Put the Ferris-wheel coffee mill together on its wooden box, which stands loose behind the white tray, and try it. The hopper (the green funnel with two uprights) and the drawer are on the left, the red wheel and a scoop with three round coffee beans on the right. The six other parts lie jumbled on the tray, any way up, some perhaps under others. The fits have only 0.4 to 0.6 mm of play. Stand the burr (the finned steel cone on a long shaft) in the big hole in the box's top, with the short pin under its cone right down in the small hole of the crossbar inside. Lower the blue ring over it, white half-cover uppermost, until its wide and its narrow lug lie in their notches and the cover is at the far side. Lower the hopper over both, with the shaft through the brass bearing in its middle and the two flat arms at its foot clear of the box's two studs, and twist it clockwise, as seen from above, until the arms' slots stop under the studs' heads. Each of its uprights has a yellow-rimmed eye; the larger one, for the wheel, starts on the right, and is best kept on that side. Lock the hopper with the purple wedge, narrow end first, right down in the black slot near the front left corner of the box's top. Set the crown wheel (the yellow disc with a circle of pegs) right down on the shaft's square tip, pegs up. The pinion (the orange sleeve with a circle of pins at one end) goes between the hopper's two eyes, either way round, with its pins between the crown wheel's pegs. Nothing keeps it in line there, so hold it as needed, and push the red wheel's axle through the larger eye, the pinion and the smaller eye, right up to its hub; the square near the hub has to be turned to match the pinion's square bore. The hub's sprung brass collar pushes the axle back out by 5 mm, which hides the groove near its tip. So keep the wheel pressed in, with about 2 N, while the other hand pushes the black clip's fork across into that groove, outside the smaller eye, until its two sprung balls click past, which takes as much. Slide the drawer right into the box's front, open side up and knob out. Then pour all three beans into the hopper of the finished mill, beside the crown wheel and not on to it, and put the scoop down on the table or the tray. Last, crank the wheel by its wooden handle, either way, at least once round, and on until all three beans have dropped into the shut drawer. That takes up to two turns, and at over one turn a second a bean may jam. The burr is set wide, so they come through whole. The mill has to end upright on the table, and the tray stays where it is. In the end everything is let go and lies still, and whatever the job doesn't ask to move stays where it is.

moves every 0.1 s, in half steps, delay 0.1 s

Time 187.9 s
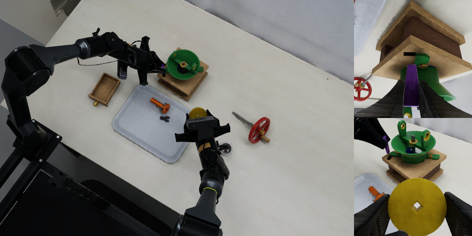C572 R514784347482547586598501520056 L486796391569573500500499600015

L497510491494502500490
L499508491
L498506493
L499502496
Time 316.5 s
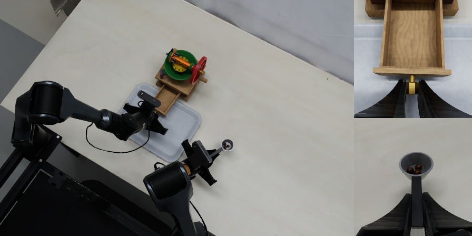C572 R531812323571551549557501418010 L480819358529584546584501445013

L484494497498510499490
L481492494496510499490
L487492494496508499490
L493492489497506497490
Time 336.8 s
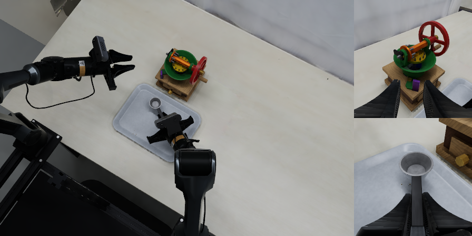C572 R485816356457550575588504547011 L464774385588537528530500405025

R496516507
R496516507
R496514507
R498510508
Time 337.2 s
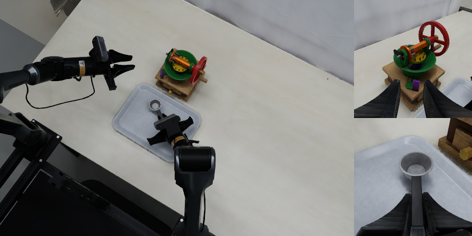C572 R485819356457551574587502549011 L464774385588537528530500405025

R497508510
R495506509
R498504508
R496500507
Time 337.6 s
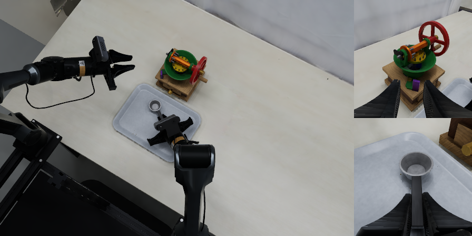C572 R485821356457551574587502549011 L464774385588537528530500405025

R496500507
R496500507
R496498507
R498498506
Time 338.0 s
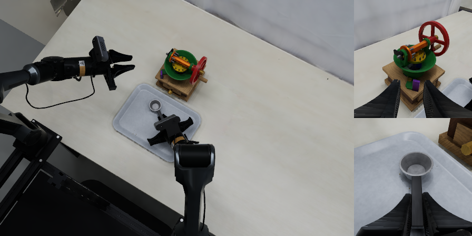C572 R485821357457551575587501549011 L464774385588537528530500405025

hold
hold
hold
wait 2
R500500500501500498514
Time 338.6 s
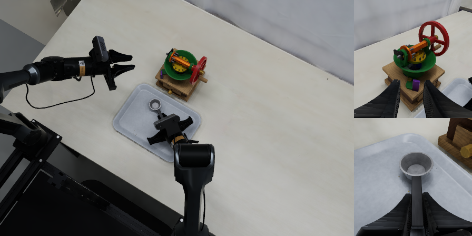C572 R485821357457550575587501549011 L464774385588537528530500405025

R500500500501500498514
R500500500501500498511
hold
hold
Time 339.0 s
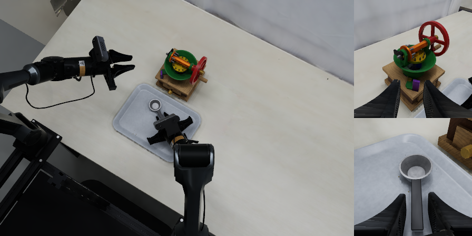C572 R485821357458550575587500549023 L464774385588537528530500405025

hold
R509480486
R518458476502498501500
R527442479508492494500
R538440487512488487500
R542442500519482479500
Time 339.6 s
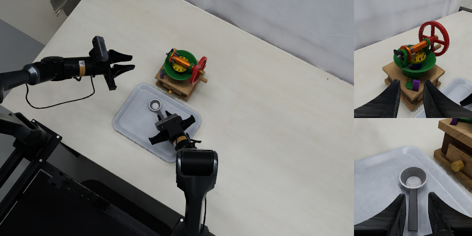C572 R487813356457547577586497550023 L464774385588537528530500405025

R543446509523478474500
R548448513525476468500
R552448516528478465500
R557452511526478462500
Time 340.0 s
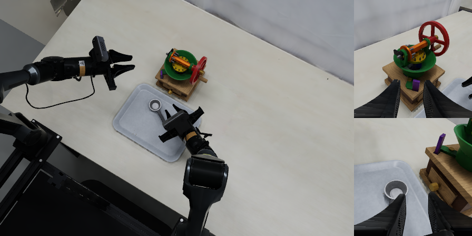C572 R494803359454541579579479558023 L464774385588537528530500405025

R558454508525480460500
R561458504524482457500
R564460503522482457500
R570472517521484454500
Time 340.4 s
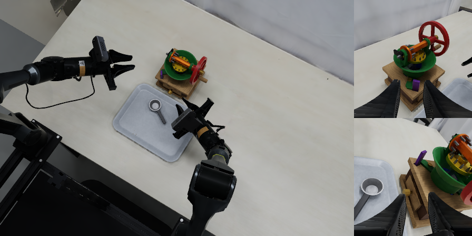C572 R503794361453538580565454560023 L464774385588537528530500405025

R574482531519486453500
R553494525512490468500
R546506529506494475500
R541516531503496478500
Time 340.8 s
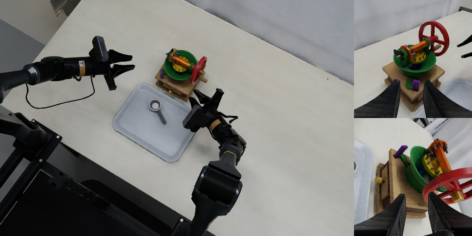C572 R512789366454537580548435558023 L464774385588537528530500405025

R544516534503498478500
R541516529502498480500
R537516524501500484500
R529516515499500489500
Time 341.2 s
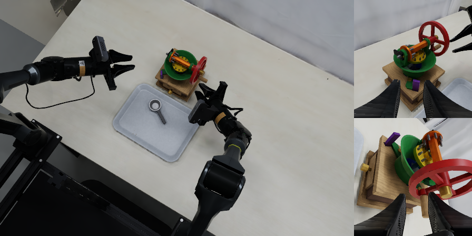C572 R516790372455539580539428557023 L464774385588537528530500405025

R526514510499500491500
R526514510499502491500
R526512510499502491500
R526512510499502489500
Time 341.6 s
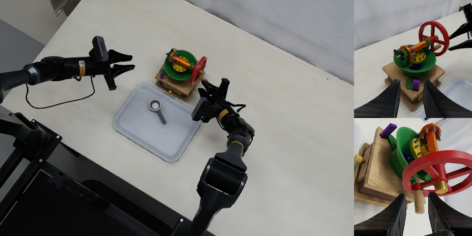C572 R519791374455539580536425556023 L464774385588537528530500405025

R526514510499502489500
R524514510499502491500
R522514505498502493500
R518512501495502494500
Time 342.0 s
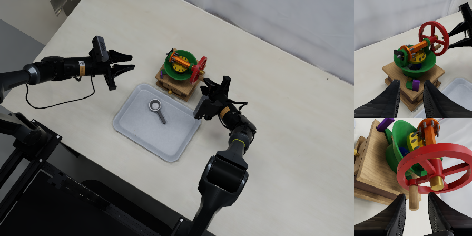C572 R520791376456539581533423555023 L464774385588537528530500405025

R515510498495502496500
R513510498495504496500
R515512498496504499500
R515510498496504499500
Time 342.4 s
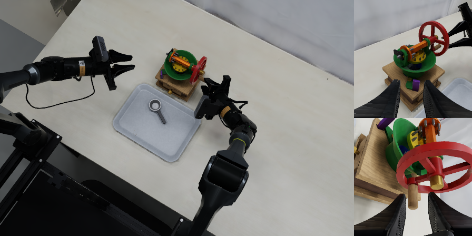C572 R521791377456540580531423555023 L464774385588537528530500405025

R511508497
R507506498
R503504499
hold
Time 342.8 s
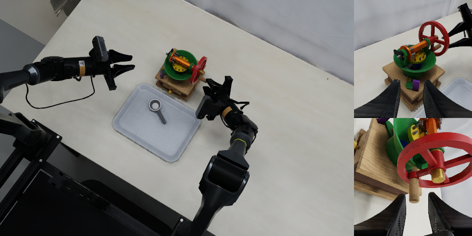C572 R522792376457541581531423556023 L464774385588537528530500405025

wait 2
R493506510
R488510519
R484512524
R482506526
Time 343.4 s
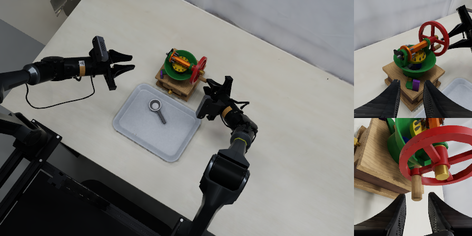C572 R522794377458542580531424557023 L464774385588537528530500405025

R485502522
R487500521
R487498521
R485498521
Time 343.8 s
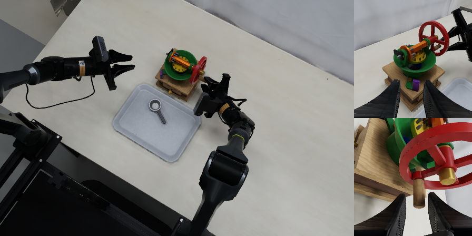C572 R521796380458543580532424557023 L464774385588537528530500405025

R486498519
R489498515
R491496514
R493494510
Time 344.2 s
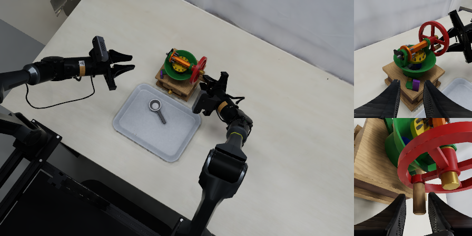C572 R520797382458543580532424557023 L464774385588537528530500405025

R493494508
R491492508502500501485
R494494506502500501485
R492492506504500501493
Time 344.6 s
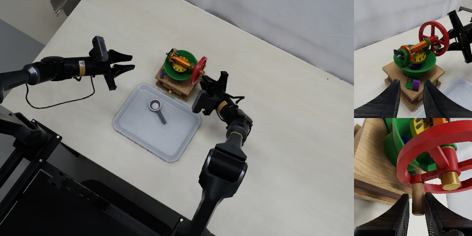C572 R520797382458543580532424557014 L464774385588537528530500405025

R492494504
R492496504
R491496501
R491496501502498501505
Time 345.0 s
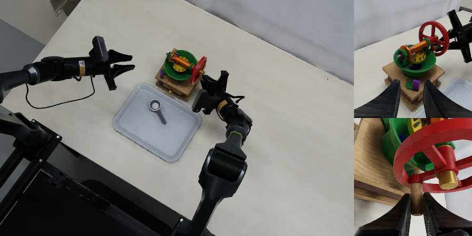C572 R520797383459542581532424556013 L464774385588537528530500405025

R492496500
R492496500
R494496500
R494496500
R496496499
R496496499
R496498499
R496498499
R496498499
R496498499
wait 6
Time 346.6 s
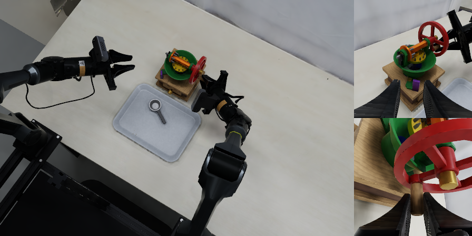C572 R519797383459542581532424556013 L464774385588537528530500405025

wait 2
R505498506
R509498511
R517494526
R524490537
R527476542
R529462542
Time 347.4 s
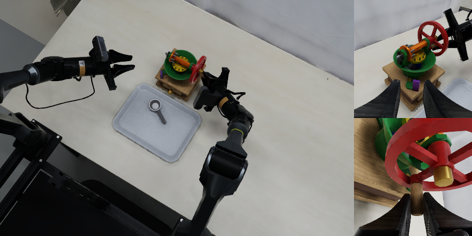C572 R521797386458542580531423556013 L464774385588537528530500405025

R523446534
R518434524
R505430504
R493430489
